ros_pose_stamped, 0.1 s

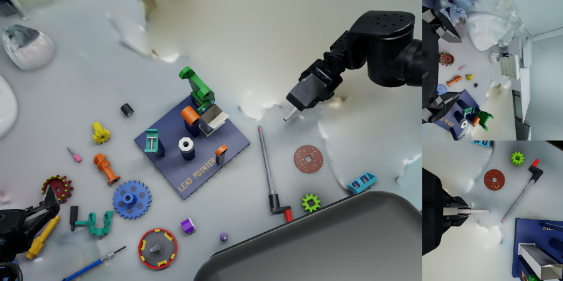R 380 -304 61, -7 17 -98, 92 40 1, 18. L 355 332 284, 79 -21 -58, -27 -96 -1, 107. Camera 164 42 907, 23 -9 -97, -36 -93 0
right_pose: {position: {x: 0.3803, y: -0.3041, z: 0.0613}, orientation: {x: -0.545, y: -0.833, z: -0.052, w: 0.073}}
right_gripper: {position: 0.0177}
left_pose: {position: {x: 0.3553, y: 0.3319, z: 0.2835}, orientation: {x: 0.881, y: -0.122, z: 0.453, w: 0.056}}
left_gripper: {position: 0.1066}

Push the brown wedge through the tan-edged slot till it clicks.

right_pose: {position: {x: 0.4007, y: -0.2805, z: 0.0652}, orientation: {x: -0.543, y: -0.835, z: -0.056, w: 0.072}}
right_gripper: {position: 0.0000}
